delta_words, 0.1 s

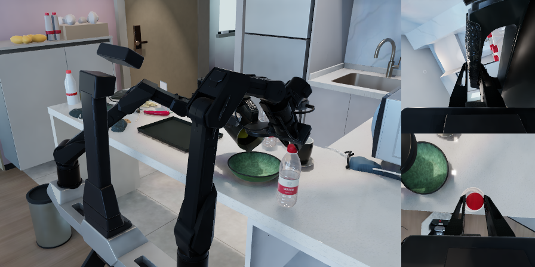R 271 428 932, 40 80 45, 74 1 -67, 30. L 171 379 1239, 91 0 41, -16 91 37, 17. Camera 644, 0 38 92, 100 0 0

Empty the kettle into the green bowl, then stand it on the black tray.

R right 0 tipaway 0 close 30 L right 10 down 6 near 23 tipaway 6 tipleft 3 close 17
